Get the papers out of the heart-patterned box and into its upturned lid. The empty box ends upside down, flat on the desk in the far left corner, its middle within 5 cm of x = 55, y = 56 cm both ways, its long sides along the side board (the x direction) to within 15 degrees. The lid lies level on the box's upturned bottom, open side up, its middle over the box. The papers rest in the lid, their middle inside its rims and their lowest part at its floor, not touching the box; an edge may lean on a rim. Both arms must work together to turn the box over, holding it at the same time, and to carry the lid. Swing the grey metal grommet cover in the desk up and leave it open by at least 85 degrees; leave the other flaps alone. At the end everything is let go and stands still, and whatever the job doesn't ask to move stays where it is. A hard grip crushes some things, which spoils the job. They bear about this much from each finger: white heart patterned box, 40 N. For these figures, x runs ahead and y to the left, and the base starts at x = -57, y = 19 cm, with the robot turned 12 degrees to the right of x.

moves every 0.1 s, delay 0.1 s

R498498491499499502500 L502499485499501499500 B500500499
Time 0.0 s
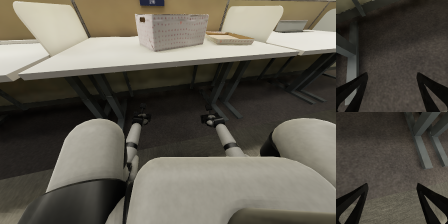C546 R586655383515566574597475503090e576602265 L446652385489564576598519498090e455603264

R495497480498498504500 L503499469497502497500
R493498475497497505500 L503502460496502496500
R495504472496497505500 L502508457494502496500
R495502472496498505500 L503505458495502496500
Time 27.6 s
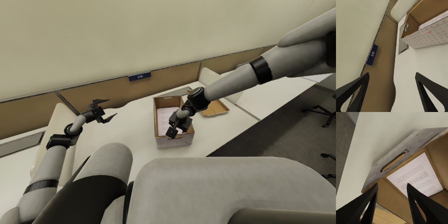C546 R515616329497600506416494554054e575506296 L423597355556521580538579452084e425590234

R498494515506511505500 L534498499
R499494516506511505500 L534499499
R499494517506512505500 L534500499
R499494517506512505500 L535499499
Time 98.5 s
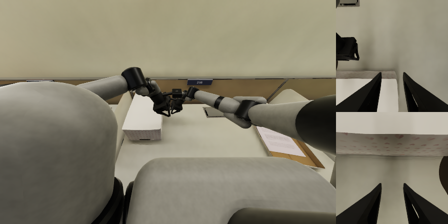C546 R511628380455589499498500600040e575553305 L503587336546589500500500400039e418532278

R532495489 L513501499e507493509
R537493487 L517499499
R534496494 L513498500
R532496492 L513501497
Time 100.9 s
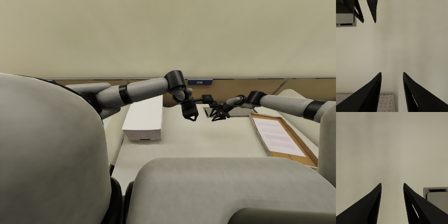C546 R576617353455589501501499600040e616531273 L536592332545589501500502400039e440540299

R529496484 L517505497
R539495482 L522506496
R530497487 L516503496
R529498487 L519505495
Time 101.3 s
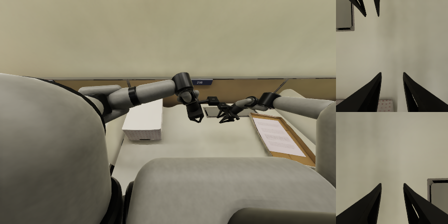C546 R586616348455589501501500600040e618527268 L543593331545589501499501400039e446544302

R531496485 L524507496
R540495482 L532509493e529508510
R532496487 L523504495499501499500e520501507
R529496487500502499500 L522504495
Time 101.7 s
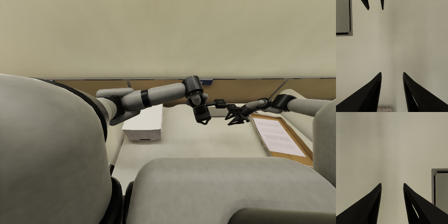C546 R598614343455589501501500600040e619524265 L552597330545589500499501400039e454547305

R530495486 L527505496
R539494483 L533507495500501500500
R531495487 L523506493
R527496487 L522504496
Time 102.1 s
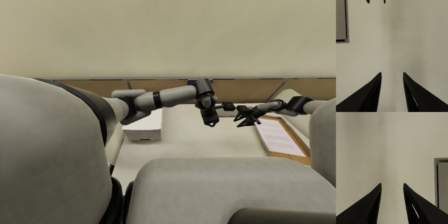C546 R608613338455589502502499600040e620521262 L562599328545589500498501400039e464549307

R530495485 L525507497
R538495482 L530510494e528502503
R530496486 L523505494e519497502
R527496486 L523503495499501499500
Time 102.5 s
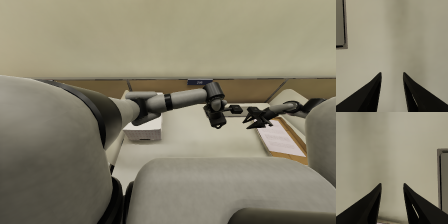C546 R619611333455589502502499600040e620520260 L571603327544590500498501400039e473551308

R530494485 L527505497
R537494483 L531507494
R528495486 L524504494
R521497488499501499500 L519503496
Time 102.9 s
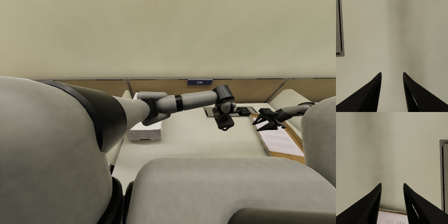C546 R629609329455589501502499600040e620520260 L580605326544590500498501400039e481551308

R519497489 L517504498
R521496489 L516504497
R518496490 L515502497499501499500
R513497492 L512502498
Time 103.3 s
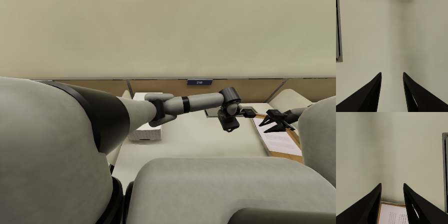C546 R635608326455589501503500600040e621521260 L586606326544590500498501400039e487552307

R511498493 L509502498
R509498494 L508501496
R509497495 L508502496
R509498495 L507502496
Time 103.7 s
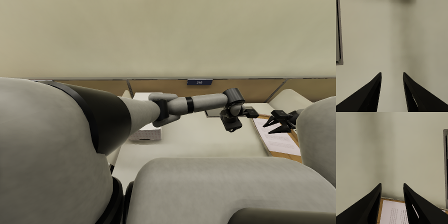C546 R639608325455589501503500600040e621521260 L589607326544590501498502400039e490552307

R509498494 L507502496
R505499495 L506501497
R502499497 L503501497
R502499498 L502500498
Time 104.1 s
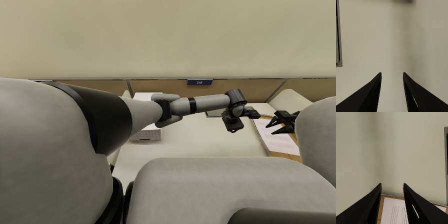C546 R641607324455589501503500600040e621522260 L590607325544590500498502400039e491551307

R501499498 L501501498e499496501
L501501498
hold
hold
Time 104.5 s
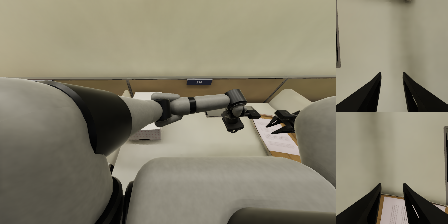C546 R641607324455589501503500600040e621522260 L591608325545590499497501400039e491551307

hold
hold
hold
B499495499
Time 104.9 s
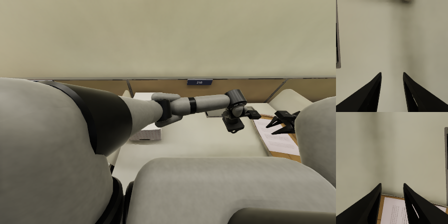C546 R641607323455589501502500600040e621522260 L591608325545589499497500400039e492551307

B499490497
B498486495
B497482495
B497481494
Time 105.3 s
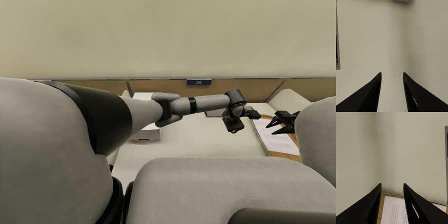C546 R645614325455589501503500600040e624528262 L595614327545589499497500400039e495557309

B497481494
B498481494
B498481494
B498482495
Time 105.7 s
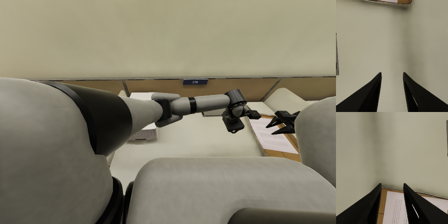C546 R644614323455589501502500600040e624528259 L594614324545589499497500400039e495557306

B498481495
B498481494
B498481494
B498481494
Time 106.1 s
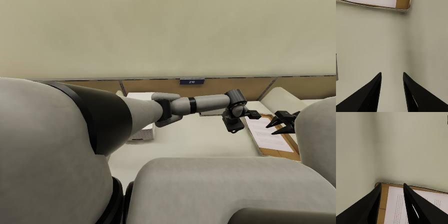C546 R645611320455589501503500600040e624525257 L595611322545589499496500400039e495554305

B497481494
B497482494
B497481495
B498481495
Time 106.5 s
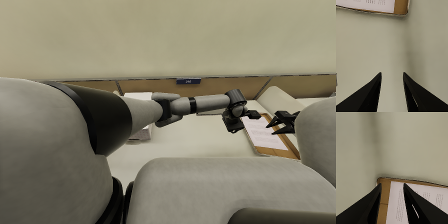C546 R644615322455589501502500600040e625530258 L594616323545589499498500400039e495559304

B498481494
B498481494
B497481494
B497482494
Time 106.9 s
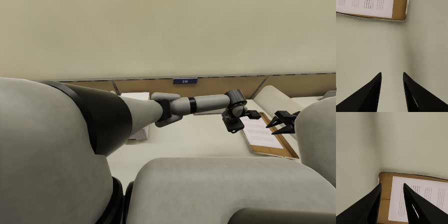C546 R646612322455589502504500600040e625526259 L596612324545589498496500400039e496555308

B497482494
B497482495
B497481495
B497481494
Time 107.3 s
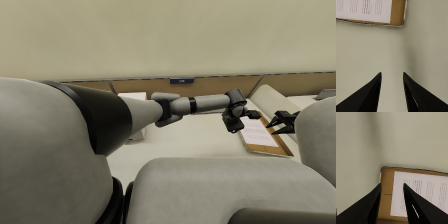C546 R641617317455589501503500600040e620531254 L591617319545589499496500400039e491560302

B497481494
B497481494
B497481494
B497482494
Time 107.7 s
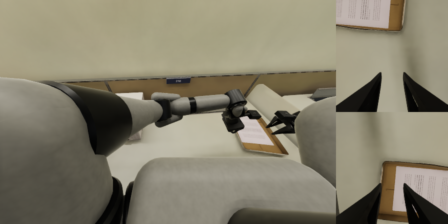C547 R644614323455589501502500600040e625528259 L594614324545589499498500400039e495557305

B497482495
B497482495
B496481494
B496481494
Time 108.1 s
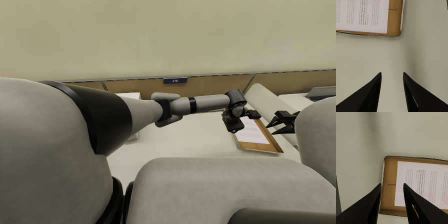C545 R643608326455589500501500600040e624523262 L593609327545589500498500400039e494552308

B496481494
B496481494
B496482494
B496482494
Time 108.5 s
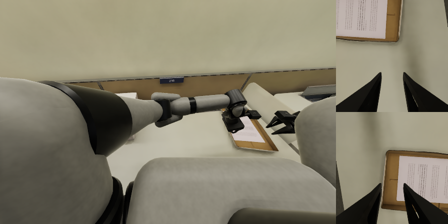C546 R643614324455589501502500600040e624528260 L593614325545589499497500400039e494557307

B496482495
B496482495
B496481494
B495481494
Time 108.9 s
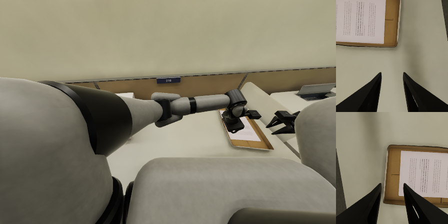C546 R646615324455589501501500600040e626529260 L596615325545589499498500400039e497558306

B495481494
B495481494
B496481495
B496482495
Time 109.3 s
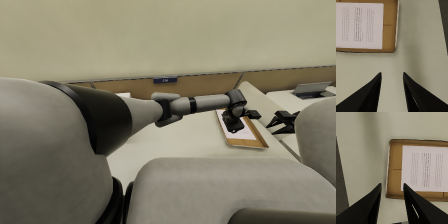C547 R642614322455589501503500600040e622529258 L592615323545589499497500400039e493558305

B496482494
B496482494
B496482494
B496481494
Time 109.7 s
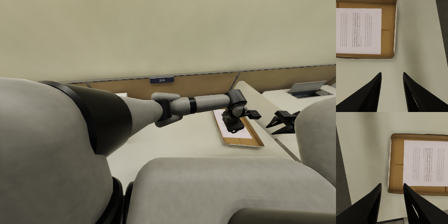C547 R641614320455589501503500600040e620528256 L591614321545589499496500400039e491557304

B496481494
B496481494
B496481494
B496486496
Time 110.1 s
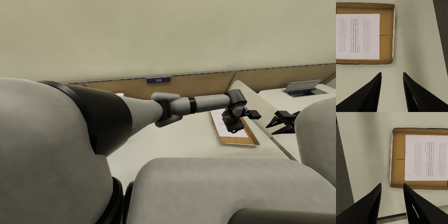C546 R643614324455589501503500600040e622528261 L593614325545589499497500400039e493557308

B497491498
hold
hold
hold
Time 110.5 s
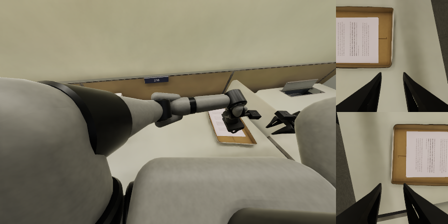C546 R639614321455589501503500600040e619530259 L589614323545589499497500400039e490558305

hold
R500514501 L503513500
R499528501 L507528501500501500500
R496539500500501501500 L509537500
R494527500 L507521498
R497525500 L509520495
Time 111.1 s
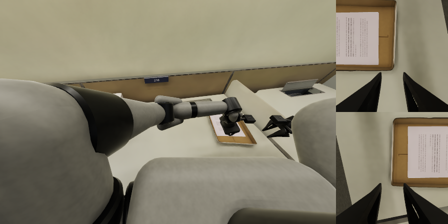C546 R638626321454589501504501600040e619536261 L590626325544590499497501400039e493560304

R499528503 L511527497
R498536502 L510537496499502500500
R493528499 L506522496
R494528499 L507520495
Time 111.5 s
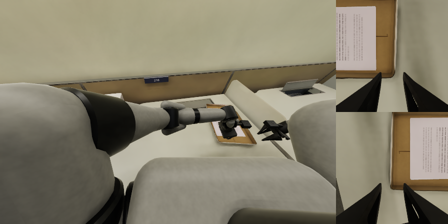C546 R640635325454589501504501600040e620542268 L595636329544590500497501400039e500562305

R499528502 L509524496
R499531501500501500500 L506531495
R493527498 L504521495
R494521499 L505514495
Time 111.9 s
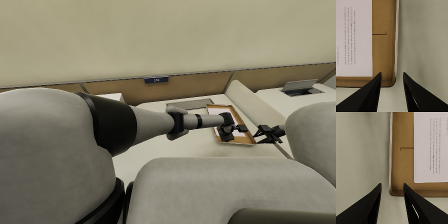C546 R640644326455589502505500600040e619551271 L596646329544590500497501400039e503565302

R498516501 L506512495
R499515500 L503513495e504509494
R496516497 L501512496e502509494
R496510497 L502506495
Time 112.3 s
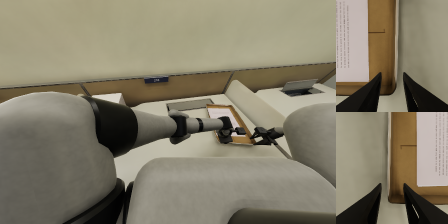C546 R641649326455589502505500600040e617557273 L597650329545589500495502400039e505567300

R497507498 L501505496
R499506500 L502504497
R499509499 L502506498
R497511497 L502507497
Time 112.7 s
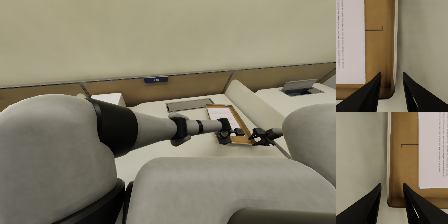C546 R641651327455589503505499600040e616561273 L597653329545590500496502400039e506568299

R496511497 L503506497
R497507497 L503502497
R498503498 L502499497e499505498
R499501498 L503498497e498505499
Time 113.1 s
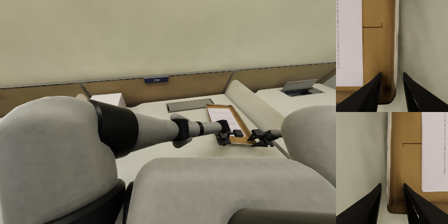C546 R640654326455589502505500600040e615564274 L597655329545589500496502400039e507569298

L503498496
L499501497
L499500498
hold
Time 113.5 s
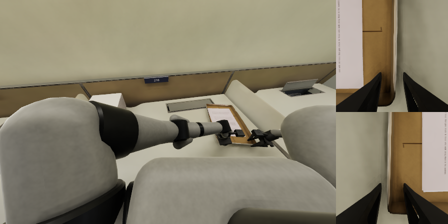C546 R640654326455589502505500600040e614564274 L598655328545589499495502400039e507570298

hold
hold
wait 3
R500500500500500500492 L500499500500500500492
R500500500500500500492 L500499500500500500492
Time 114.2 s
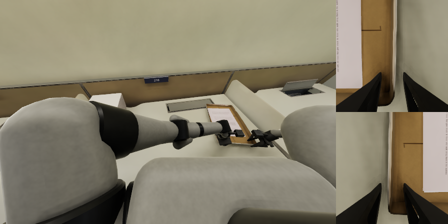C546 R640654326455589501504500600037e614564274 L598655328545589499495501400036e507570298

R500500500501501500485 L500499500500500500485
R501499500500501500485 L500499500500500500485
R501498501500500500485 L500499500500500500485
R502496502501500499489 L500500500500500500489
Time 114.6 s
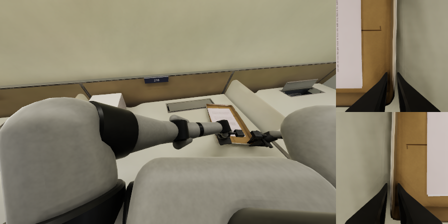C546 R640654326455589502505500600014e614564274 L598655328545589499495501400013e507570298

R500500498500500500491 L500499500500500500491
R501498502501501500494 L500499500500500500494
R501498501
hold
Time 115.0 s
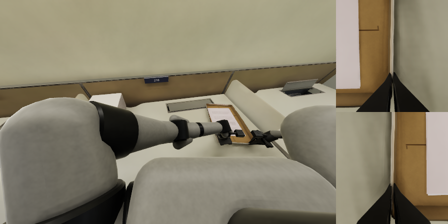C546 R639655326454589502505500600003e614564274 L598655328545589498495500400003e507570298

R501498500
R501498500
R501498500
R502498500
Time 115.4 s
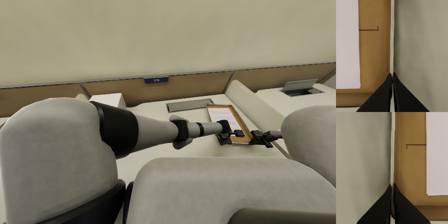C546 R639655326455589502505500600003e614564274 L598655327545589498495500400003e507570298

R502499500
hold
hold
hold
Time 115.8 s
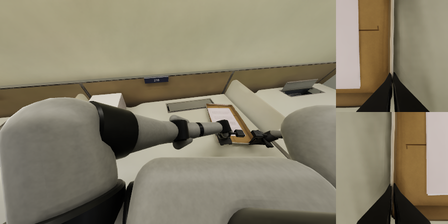C546 R640655326455589502505500600003e615563274 L599654327546589498495500400003e507570298

hold
R499492500 L499492501
R499483500 L499484501
R503468500 L500470502
R504457504 L501460504
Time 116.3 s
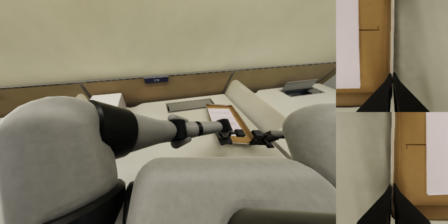C546 R639650324454589501505502600003e617555272 L598650326545589496495498400003e503569300

R494453504 L491456506503501499497
R483453505501501499498 L481456507
R474464503 L471467507502502500497
R472472504502502499498 L468476508
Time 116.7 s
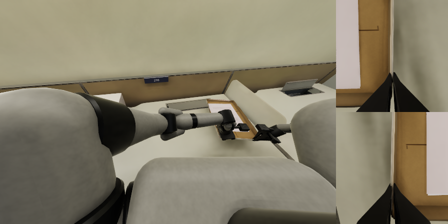C546 R632635325455589501506502600003e620538266 L591634327545589496493499400003e494566304

R475481503502502500498 L472484506501502500497e469498507
R473484502501502500498 L470488506
R469485502500502500498 L468488506501502499497
R471486502501502500498 L469490505
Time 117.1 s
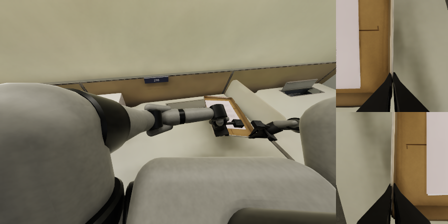C546 R620630325455589503508501600003e620527261 L580629328545589496491500400003e481565307

R471486503501502500498 L468489506500502500497
R469485502501503500498 L466488505
R471486503 L468489506500502501497
R472486503501502500498 L469489506
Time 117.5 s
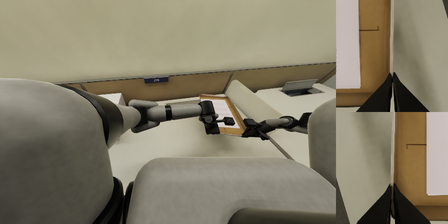C546 R608626324455589504511501599003e619521258 L567625329545589494488500401003e468561308

R469485502 L467488505501502500497
R470486503501502500498 L468489505
R471487503 L468489506500502500497
R468486502501503500498 L465489505
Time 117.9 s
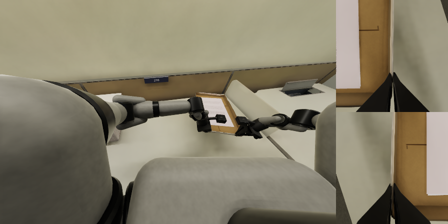C546 R596622324455589505514501599003e619517255 L556621330545589493485500401003e457555307

R471487503 L468489505500502500497
R471487503501502500498 L468489506
R467487502 L466489506501502500497
R470488503501502500498 L467490506
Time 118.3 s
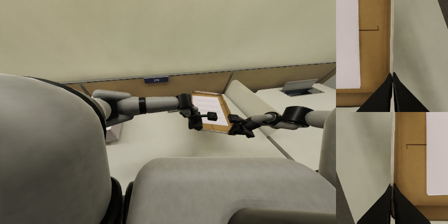C546 R584618324455589507517501599003e618515254 L543618331545589492483500402003e447548304

R469489504 L467491507501502501497
R465490505501502501498 L464491508
R469491505501502500498 L466492508501502501497
R468492505501502500498 L465493509
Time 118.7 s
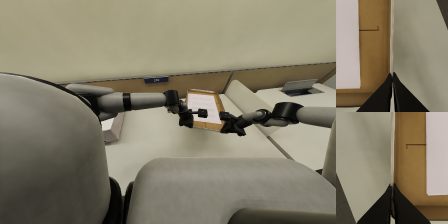C546 R572614325455589508519500598003e618515255 L531614333545589491480500402003e437541299

R465492506500502500498 L464494509501502500497
R469493506 L465494509
R467494506501501500498 L465495509500502501497
R465494507501502500498 L464495510
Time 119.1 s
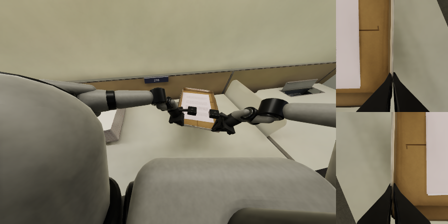C546 R559612326456589509522501598003e618518259 L520612335545589489477500403003e430536293

R469495508 L467494510501502501497
R468494509501502500498 L467494511
R465493509 L465494512501502500497
R467494509501502500498 L466494511501502501497
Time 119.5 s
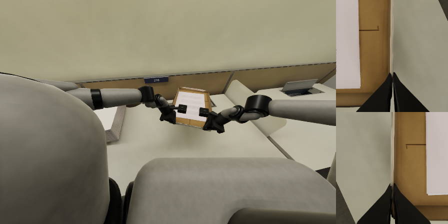C546 R547611328456589510525502597003e617522266 L507611338545589488475500403003e425532288

R467494508 L466495511501502501497
R464494508501502500498 L465495511501503501497e489496487
R467494508 L466495510e490497488
R467495507501501500498 L466497509500501500497
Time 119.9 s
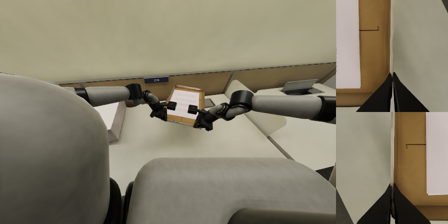C546 R534609331456589512528500596003e613528276 L495609342544589488472501404003e421529283

R464496506500502500498e483511529 L464497509499502500497
R467496507e483510527 L466496509
R467494509501501500498 L466497508500502501497
R467495507 L467496510
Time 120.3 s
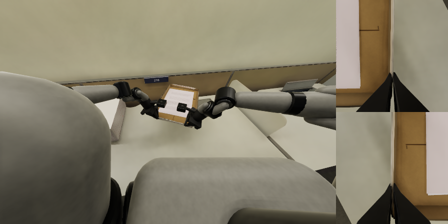C546 R522608333457589513530501595003e608533286 L483608345544589486469500405003e419528279

R468496507501501500498 L467497509500502501497
R480498503 L479499504
R484499502 L482500503
R483498501500501500498 L483499503
